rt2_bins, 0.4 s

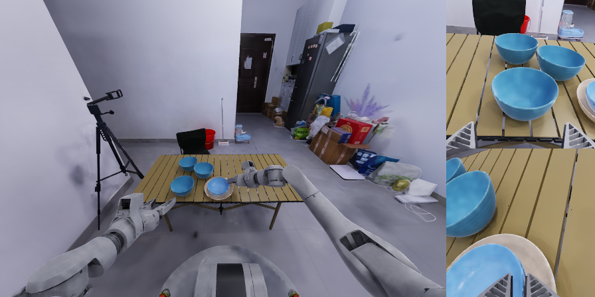R 610 -11 53, 53 55 -64, 31 -84 -45, 12. L 398 288 147, 87 -6 -49, -2 -100 8, 83. Base. Camera 38 25 629, 86 0 -50, 0 -100 0

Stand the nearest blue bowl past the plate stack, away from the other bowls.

0 128 122 143 128 127 126 214 199 150 106 105 160 118 175 128 128 128
